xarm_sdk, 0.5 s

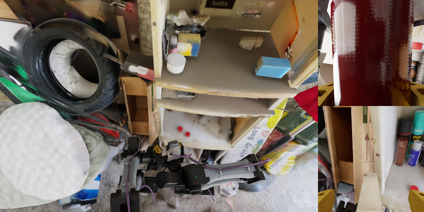R 138 5 746, 92 32 -22, 31 -95 -9, 75. L 122 15 594, 15 -89 -43, 94 27 -22, 59. Camera -120 21 1482, 54 3 -84, 3 -100 -1
right.set_servo_cartesian([138.2, 5.0, 746.1, -158.2, -76.4, -3.4])
right.set_gripper_position(686)
left.set_servo_cartesian([122.4, 14.6, 593.6, -152.9, 60.8, 130.2])
left.set_gripper_position(536)

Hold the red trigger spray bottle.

right.set_servo_cartesian([132.7, 0.0, 746.7, -164.6, -62.7, 8.5])
right.set_gripper_position(698)
left.set_servo_cartesian([129.7, 20.1, 575.2, -164.4, 57.5, 119.6])
left.set_gripper_position(170)
